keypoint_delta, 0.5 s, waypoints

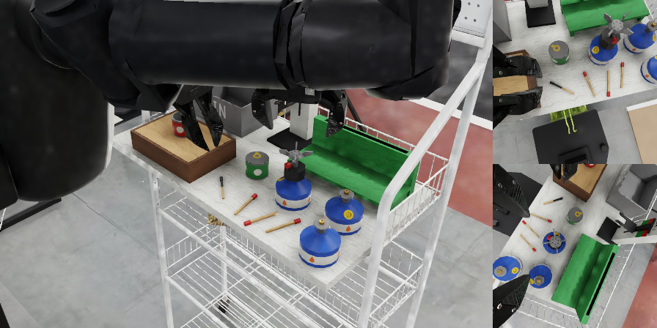R 92 494 796, 9 95 30, 96 0 -27, 94. L -75 578 908, 27 96 0, -82 23 -53, 20. Camera 720, 0 57 82, 100 0 0

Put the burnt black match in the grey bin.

R500500500500500500500500500 L520542478476504523497503489
